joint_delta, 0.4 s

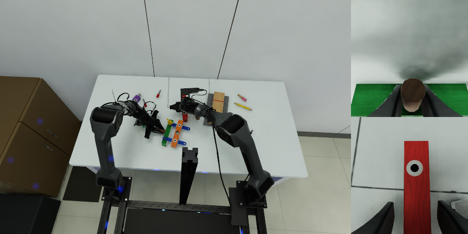R joints 43 130 -96 -32 39 60, 438 4 48, 49 4 -87, 10 -100 1, 47. L joints -7 117 -59 -51 52 -48, 296 129 25, -15 -62 -77, 97 -22 0, 20. Camera -179 21 1016, 49 3 -87, 4 -100 -1

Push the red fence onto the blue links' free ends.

R498498501501498509491 L497499499500502498480
